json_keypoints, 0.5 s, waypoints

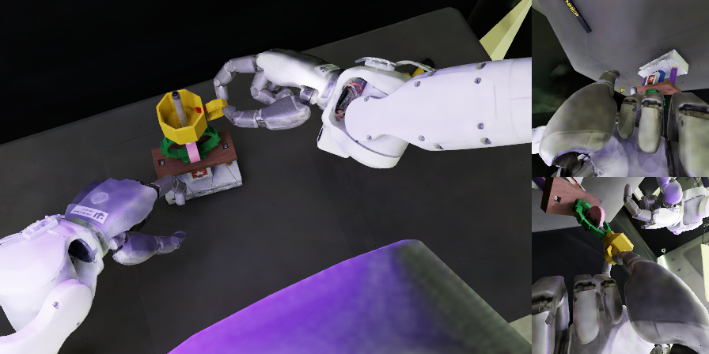R 521 -42 224, 13 90 -42, -99 15 1, 7, tips -26 -88 194, -22 -101 192, -14 -76 99, 6 -79 90, 22 -88 79. L 421 70 141, -5 -42 -90, 95 -31 9, 39, tips -47 72 197, -43 120 198, -18 73 100, 1 74 93, 22 80 85. Camera 187 29 789, 35 -14 -93, -37 -93 0
{"right": {"points": [505.2, -149.7, 273.8, 534.9, -43.8, 223.9, 507.8, -39.6, 224.2], "thumb": [-25.8, -88.3, 194.0], "index": [-21.8, -100.8, 192.0], "middle": [-13.6, -76.4, 99.5], "ring": [5.9, -79.0, 90.2], "little": [22.2, -87.8, 79.2]}, "left": {"points": [427.1, 121.4, 249.0, 448.7, 61.4, 143.1, 392.4, 79.5, 138.0], "thumb": [-47.4, 72.4, 197.5], "index": [-43.5, 119.9, 197.7], "middle": [-18.3, 73.3, 99.9], "ring": [1.0, 74.2, 93.0], "little": [21.6, 80.3, 85.3]}}

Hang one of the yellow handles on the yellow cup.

{"right": {"points": [505.1, -156.6, 255.9, 531.9, -44.6, 220.6, 512.2, -41.5, 221.0], "thumb": [-25.8, -88.2, 194.1], "index": [-21.7, -100.7, 192.0]}, "left": {"points": [427.2, 121.5, 248.9, 449.9, 61.0, 143.1, 391.1, 79.9, 137.8], "thumb": [-47.3, 72.6, 197.4], "index": [-43.4, 119.6, 197.6], "ring": [1.1, 74.1, 93.1]}}
